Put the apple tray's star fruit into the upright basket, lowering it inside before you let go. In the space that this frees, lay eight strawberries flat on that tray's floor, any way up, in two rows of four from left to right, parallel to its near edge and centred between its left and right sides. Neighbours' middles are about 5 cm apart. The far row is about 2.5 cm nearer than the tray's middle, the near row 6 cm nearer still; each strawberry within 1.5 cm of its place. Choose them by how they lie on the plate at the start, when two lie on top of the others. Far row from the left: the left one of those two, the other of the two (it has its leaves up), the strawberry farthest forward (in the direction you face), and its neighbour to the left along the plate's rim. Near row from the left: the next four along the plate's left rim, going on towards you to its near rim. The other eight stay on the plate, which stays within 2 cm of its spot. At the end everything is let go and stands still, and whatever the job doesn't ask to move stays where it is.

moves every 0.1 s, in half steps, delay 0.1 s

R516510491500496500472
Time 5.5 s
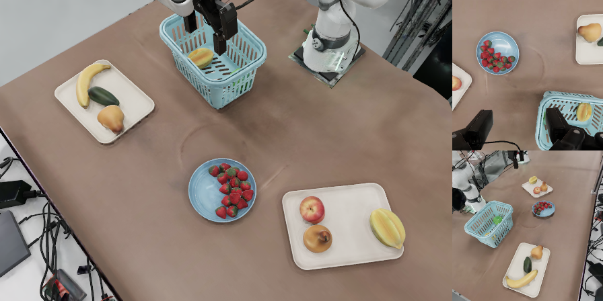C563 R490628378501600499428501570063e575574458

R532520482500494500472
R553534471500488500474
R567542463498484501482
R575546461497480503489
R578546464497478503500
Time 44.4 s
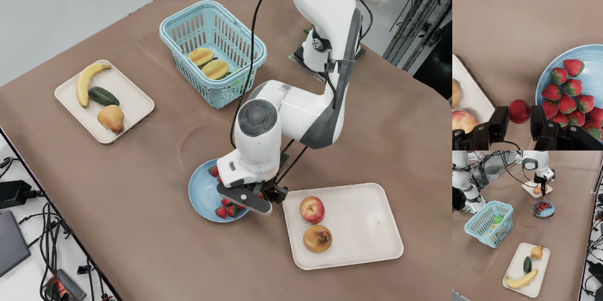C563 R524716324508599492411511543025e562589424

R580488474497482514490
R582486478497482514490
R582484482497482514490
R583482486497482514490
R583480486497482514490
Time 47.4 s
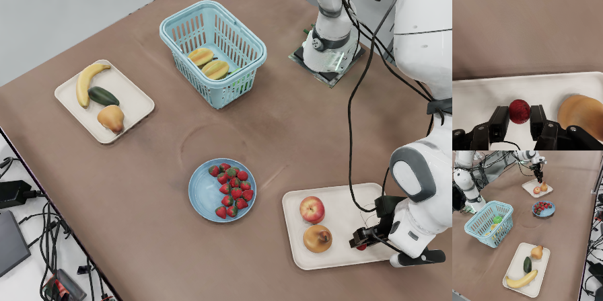C563 R589730299475597494404474488025e587603404

R500534480
R500528480
R500524480
R501520478
R501516478
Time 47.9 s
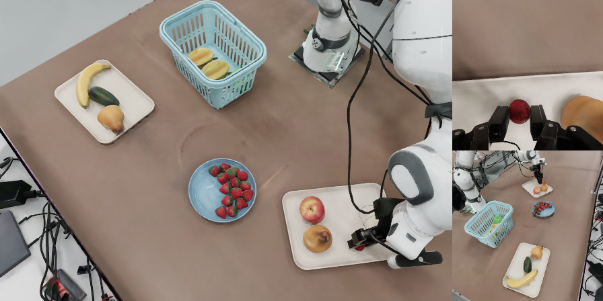C563 R589733300474596495404474488025e587604403

R502516480
R502516480
R502516484
R502514488
R501508493
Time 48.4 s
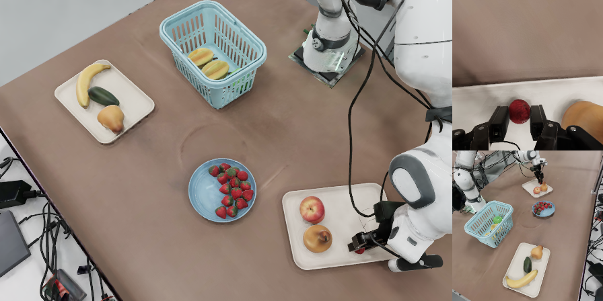C563 R589734297473596494405473487025e588606402

hold
hold
R499496503
R500496504
R500498504
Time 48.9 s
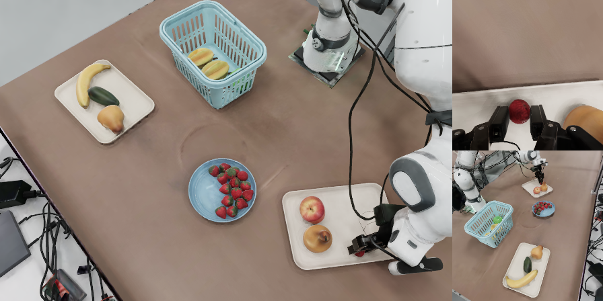C563 R589735296473596494405472487025e589607401

R501498506
R501498506
R501498506
R501498506
R501498506
R501498506502498499514
R501498506502498499514
R501498506502498499514
R500498504502498499509
R500498504
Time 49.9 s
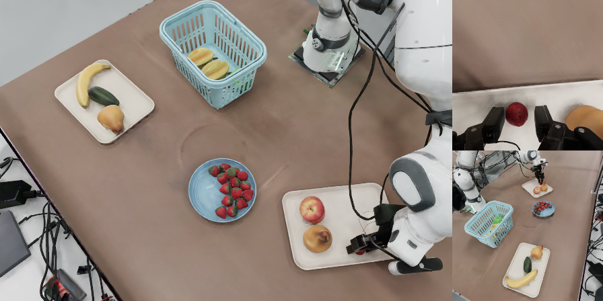C563 R589735296473596494405472487038e589607401

R502498504
R502498504
R502498504
hold
hold
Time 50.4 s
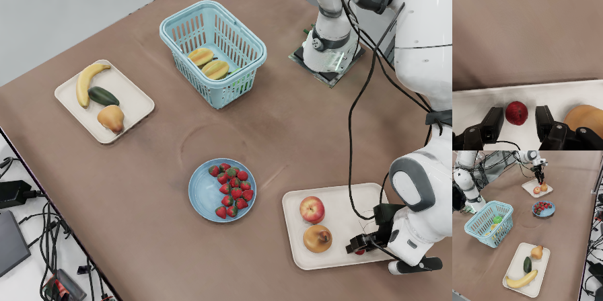C563 R589735297473596494405472487039e589607401

hold
hold
R507480501
R512460502
R509436511499504498500
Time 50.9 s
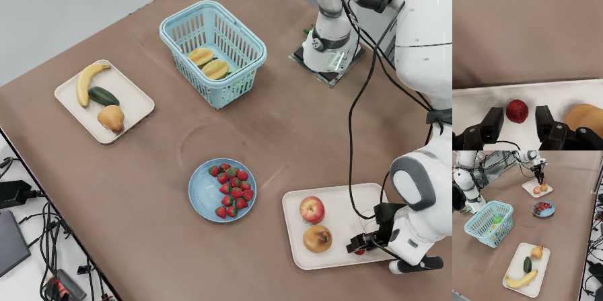C563 R589734297473596495405472486039e588606402

R504422520498508496500
R481428537499514492500
R459438552499520487500
R440454563498524486500
R431464567498526486500
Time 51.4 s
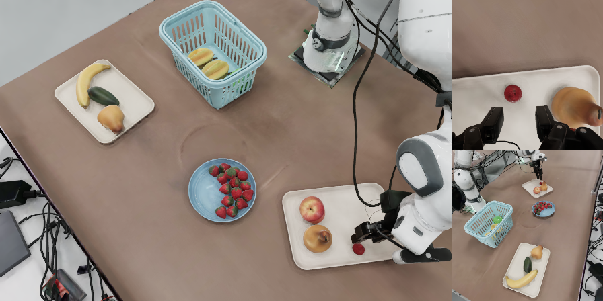C563 R588721301477597496403477494039e587598408

R430472565498526486500
R434476559497526484500
R433478553496526485500
R431478547496526485500
R429480541496526486500
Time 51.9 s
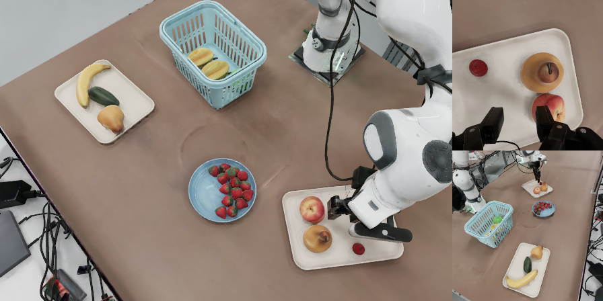C563 R573716314486599502402486511039e580590417

R427480538496526486500
R423482533496526486500
R419484530499526487500
R414486528499526487500
R411486527502526488500
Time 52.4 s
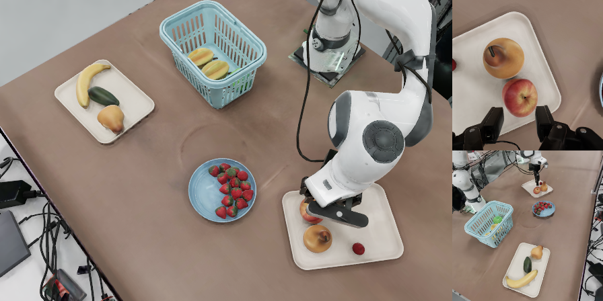C563 R559713322496600504404495528039e575586424

R411488525503528488500
R410488523504528489500
R408488518504528489500
R405488512506526489500
R404492510506526489500
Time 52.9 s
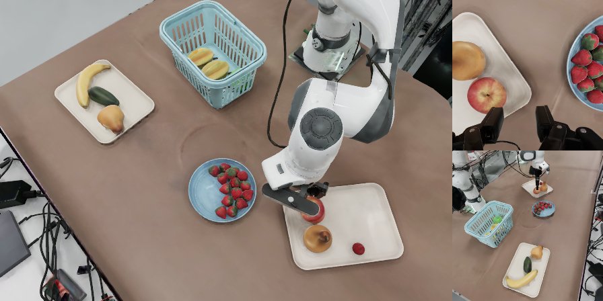C563 R542711330506600507410502544039e570586427

R403496507506528489500
R400504506508528488500
R400510506509528490500
R399514508509526490500
R399516508509526490500
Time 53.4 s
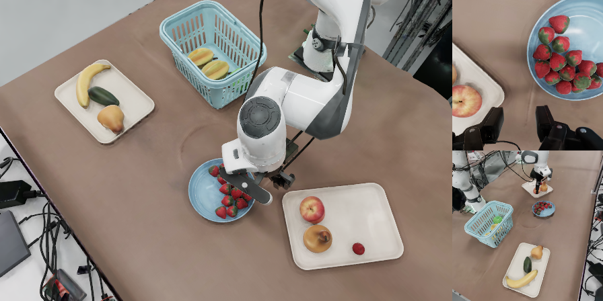C563 R526708337515598510420506559039e564587427

R401518512511528489500
R403520513511526491500
R425518502508520494500
R433520501509518496500
R443522498509516496500
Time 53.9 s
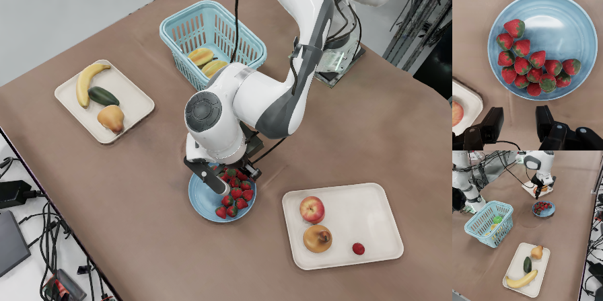C563 R512710344524596512430508571039e557591425

R444520500507516497500
R445520498507516497500
R451522497506514499500
R456522495506512499500
R463524494505510502500
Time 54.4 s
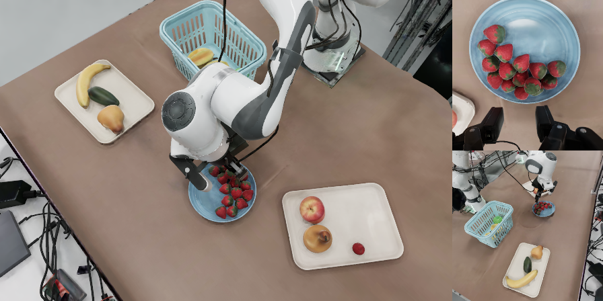C563 R505711347528595514435508575039e553594424

R466524493505510502500
R467522494505510502500
R467522494505510502500
R467520494505510502500
R472518490505508502500
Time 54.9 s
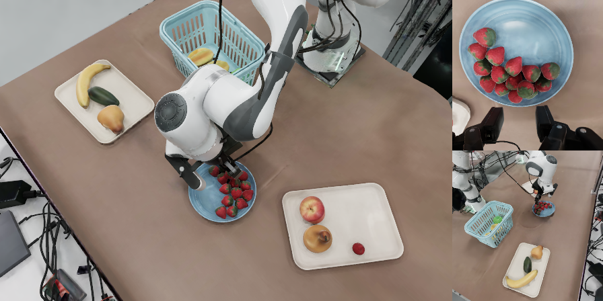C563 R503713349529595514436508577039e551596423

R476514489503508503500
R477512486503508503500
R478512485503506503500
R477512486503506503500
R480512489503506503500
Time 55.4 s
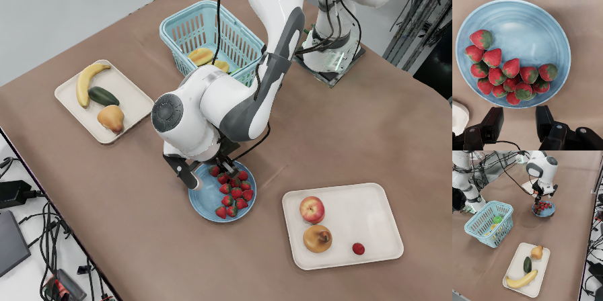C563 R502714349530594514438508578039e550597423

R485508491
R493504494
R498500496
R502496499
R503496501
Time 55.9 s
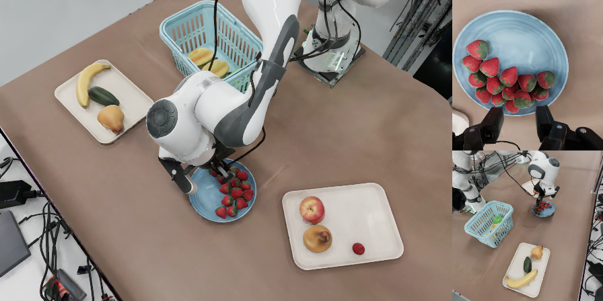C563 R499716347529594515440507579039e549599421

R503496503
R502498504
R502498504
R500498504
R502498504
R502498504
R502498504
R508514508
R515530509
R518546512
R519558509
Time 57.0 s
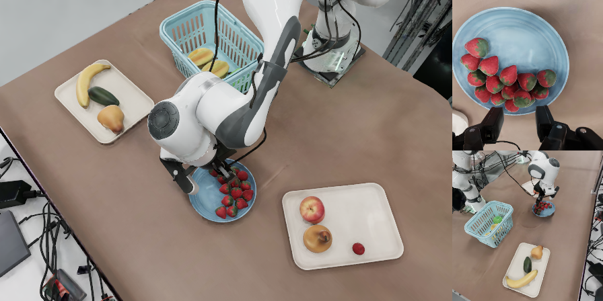C563 R501717348530594516440506579039e549599420

R515560504
R513558501
R510550498
R507542497
R504530494
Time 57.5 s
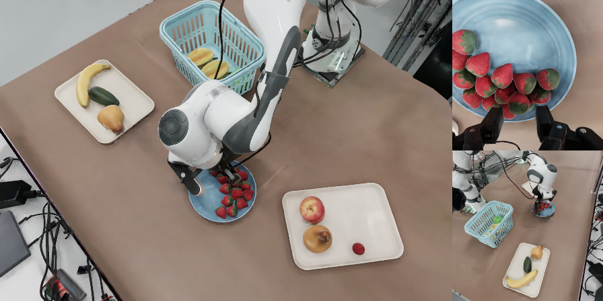C563 R503725351530594517439505579039e549600420

R503520492
R500514489
R500512489
R500512489
R500512489
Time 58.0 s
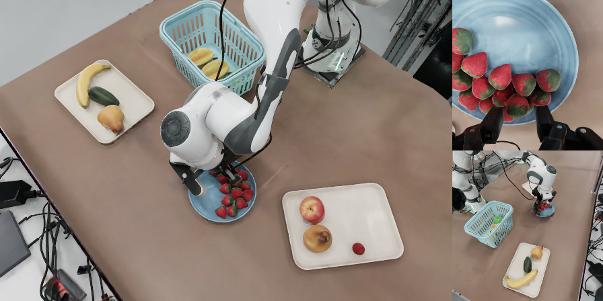C563 R504727351529594517440505579039e549600419

R502512490496500502461
R503508492497498499461
R502506495497498499463
R501502497497498499471
R499500498498500501476
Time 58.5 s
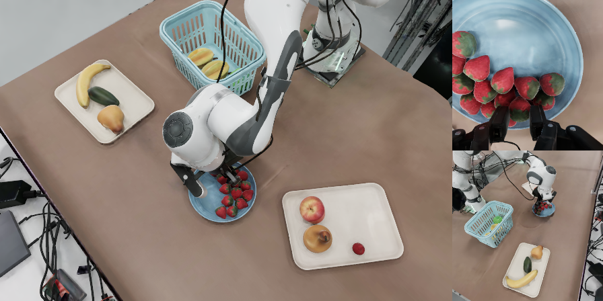C563 R504728350529595515439505579024e549600419

R500500500500500500477
R501498502500500500477
R501498502500500500477
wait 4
R498492501
R497484499
R494472496
R491458495
R491446495
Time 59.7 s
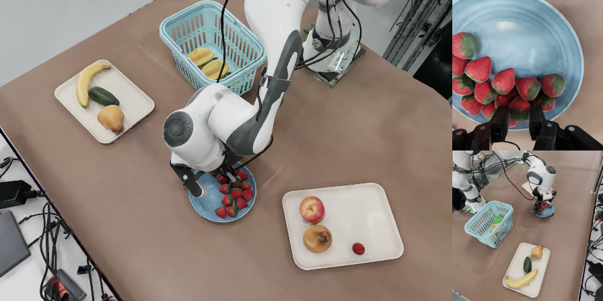C563 R504728349528595515439506579023e549600419

R493438499
R496450502
R497464503
R498480505
R499488507
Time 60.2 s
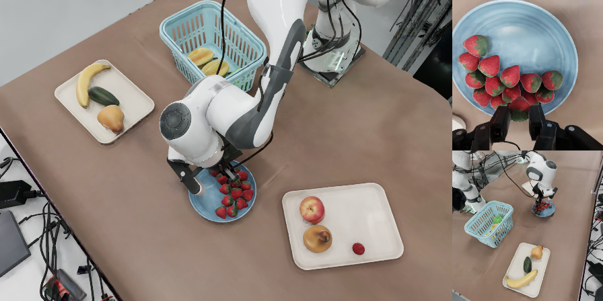C563 R503721348528595513439507579023e550598421

R499490507
R497490508
R495490504
R494492502
R496496500
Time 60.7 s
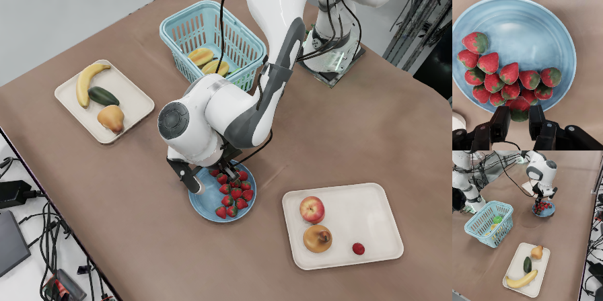C563 R503720349529595514439507579023e550598421

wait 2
R498504501
R498504501
R498504501
R498504501
R500504500
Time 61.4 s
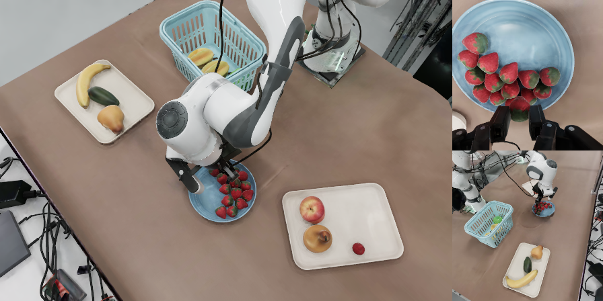C563 R503719349529595515439506579023e550598421

hold
hold
hold
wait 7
R518494490498498501490
R538490482497496503490
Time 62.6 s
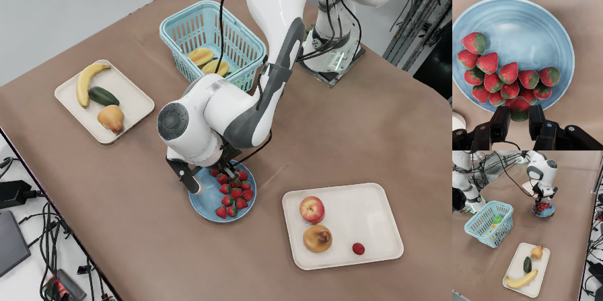C563 R503720349529595515439506579023e550598421

R560484472492494508490
R577478467489494511490
R589472473488492512490
R593470480488492514490
R592468487487492514490
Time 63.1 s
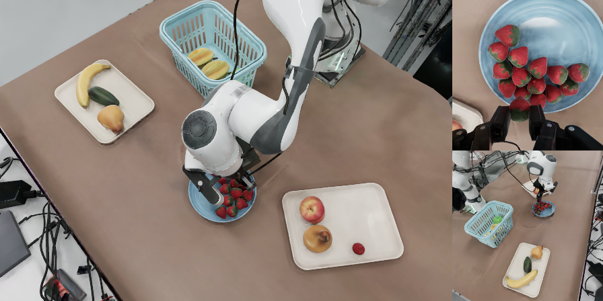C563 R514718340524596512436506576023e555595421

R589470490487494514490
R587470491487494514490
R587472491488492514490
R587472491488492514490
R587474489488492514490
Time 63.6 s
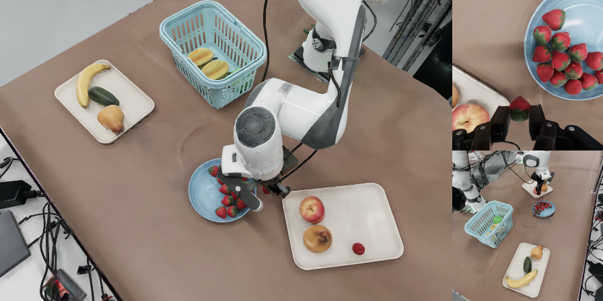C563 R530714333516599507431506572023e564589424

R584474488487494514490
R582474489487494514490
R582476489487492516490
R582476489489492515490
R582478489488492514490
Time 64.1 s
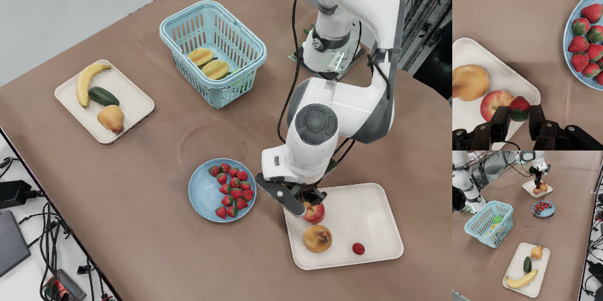C563 R547710325507600501427505568023e571585427

R581482487488494514490
R579486486488494514490
R579490486489492515490
R579498486489492515490
R578506484488492514490
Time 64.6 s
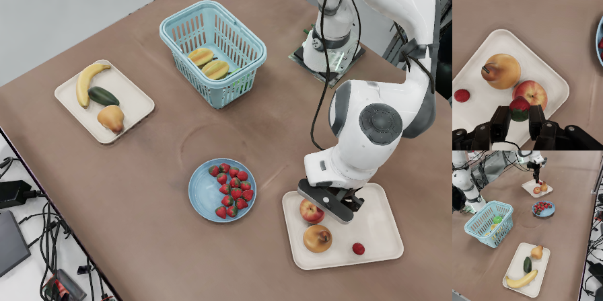C563 R564708319498600495423502563022e577584427

R576518485488492514490
R574528484490494513490
R567544484490494513490
R565556483490492513490
R556570485490492513490
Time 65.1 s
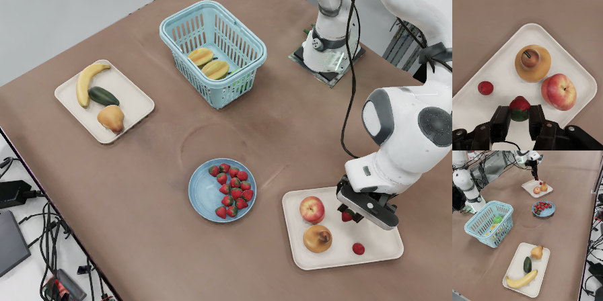C563 R579711314489599488419498559022e583585425

R546576487492492512490
R525558493495496509490
R513554494494496507490
R502546495494498507490
R499544494494498507490
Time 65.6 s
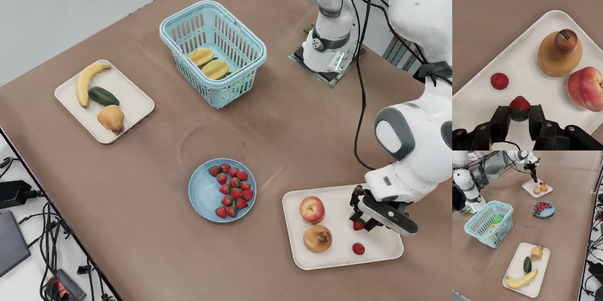C563 R589723311483597484417494555022e586589418

R500540496496498506490
R498528496497498503490
R495524498
R491520495
R489520496
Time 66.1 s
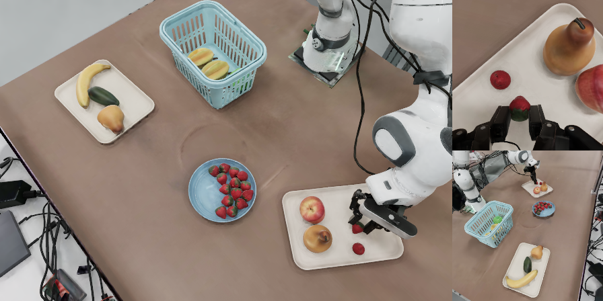C563 R590729311481597483416493554022e587592415

R492520497
R492522497
R492522497
R492518497
R492512497
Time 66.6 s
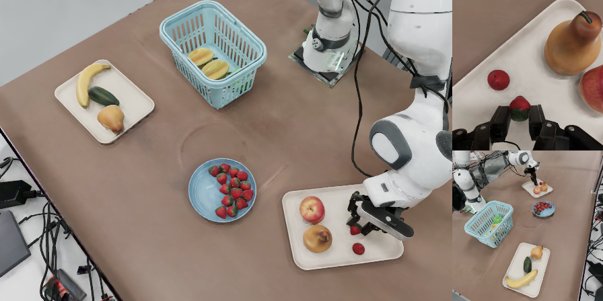C563 R590733311481597483416493554022e588593413

R492506497
R492502497
R493500499
R494500501
R496502502
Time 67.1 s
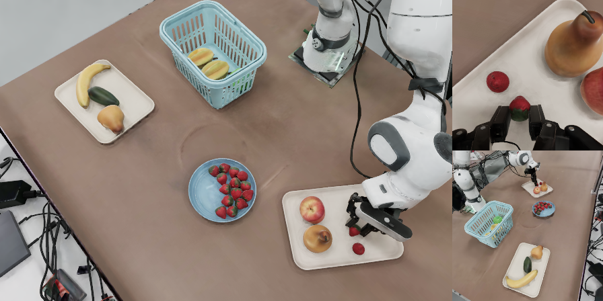C563 R589733310480596482416493554022e588594412

R499502503
R500502504
R500500504
R500500504
R500500504
R500500504
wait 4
R498496501499500503522
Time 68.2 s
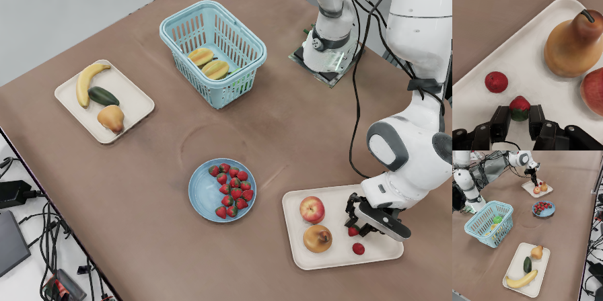C563 R589734310480596482416493554022e588594412

R498496501499500503522
R501498502498500501522
R501498502500500500515
R501498502500500500509
hold
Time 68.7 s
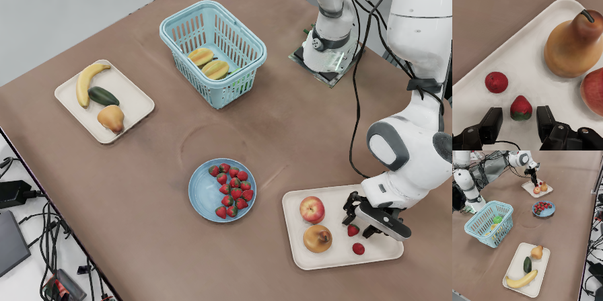C563 R589734310480596482416493554043e588594412

R499496503
R501496502
hold
hold
hold
hold
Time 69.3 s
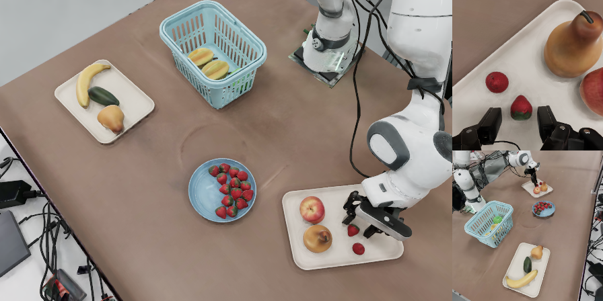C563 R589733310480596481416493554044e588593413

hold
R502480504
R508462508
R506436515
R505418522501500497500
R487416530501498493500
R469420535502496488500
R446436536503494486495
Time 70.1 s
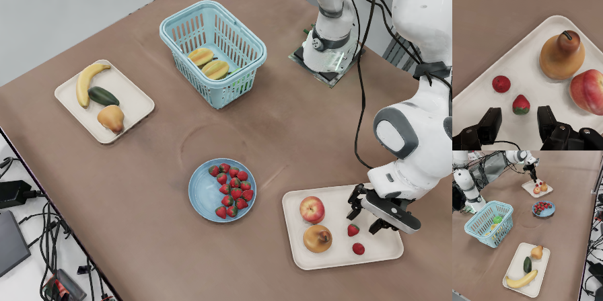C563 R588722311480596479417495555044e588588420

R429446537502494484495
R423460533501494482500
R422466527499492483500
R424478520497490482500
R426486514497490482500
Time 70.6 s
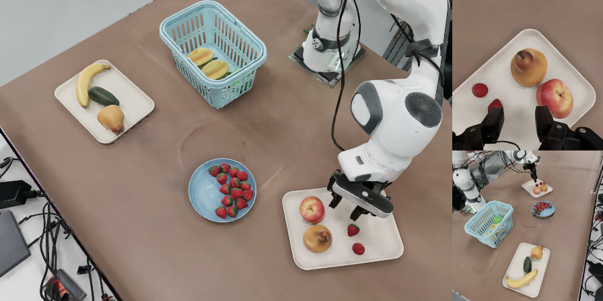C563 R573712317488597479416501555038e582582429

R424496511495490483500
R423504507495492483500
R424510504495492483500
R423512503493492483500
R421514499493492483500
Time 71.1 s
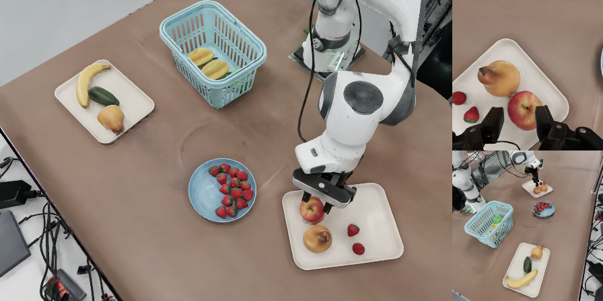C563 R556712321498597478416510553038e576581432

R421518494492492482500
R420522491492492482500
R418522487492490482500
R417522483492490482500
R418520481494490481500
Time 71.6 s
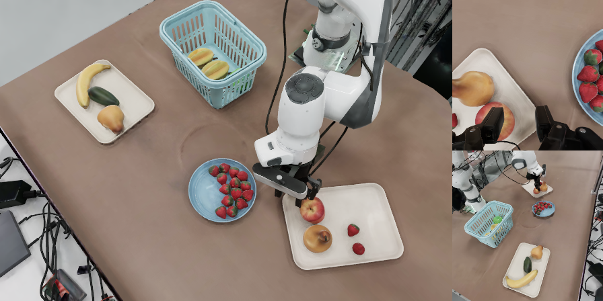C563 R540714325506597474416518551038e569582433

R420518480493492479500
R419516478493492479500
R418516476491492480500
R416516477491492480500
R415516475491492478500
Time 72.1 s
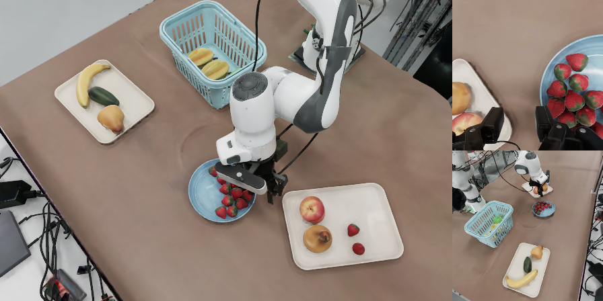C563 R523716327514595473416526549038e560586431

R415516475489492479500
R415516473488492477500
R416516473489492479500
R439512470488492481500
R446512466488492483500
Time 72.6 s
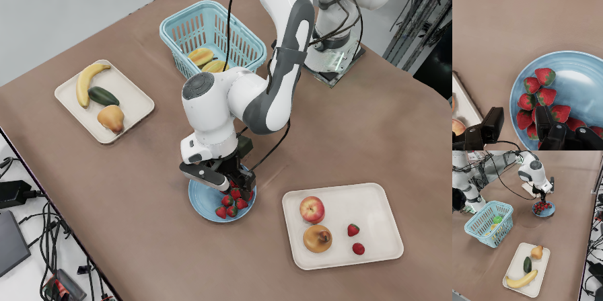C563 R506719330523593472418534546038e551591430

R455510467488494483500
R458508468489494485500
R459506470487494486500
R464506472488494488500
R468506472489496489500
